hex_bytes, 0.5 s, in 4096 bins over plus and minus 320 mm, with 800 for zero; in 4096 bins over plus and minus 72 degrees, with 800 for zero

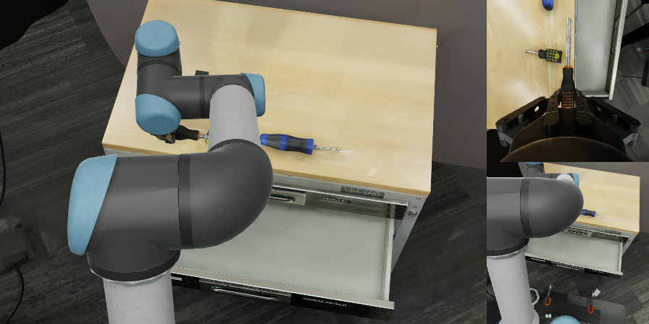R -150 1229 818, 0 100 0, -18 0 -98, 28. Camera 1294, 0 86 52, 100 0 0

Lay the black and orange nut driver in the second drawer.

7B0A90940800800800FFB
